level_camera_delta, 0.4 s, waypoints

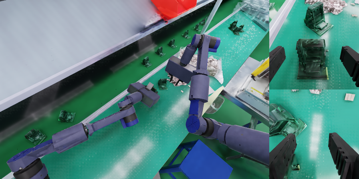R 273 591 481, -1 100 0, 77 1 -64, 34. L 134 603 425, 53 56 64, 77 0 -64, 61. Base. Head -8 55. Camera 678, 5 82 58, 100 -6 0

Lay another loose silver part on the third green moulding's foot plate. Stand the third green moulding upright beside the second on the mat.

R576528496501501498501 L420480460501488500501 B500500498 E500499
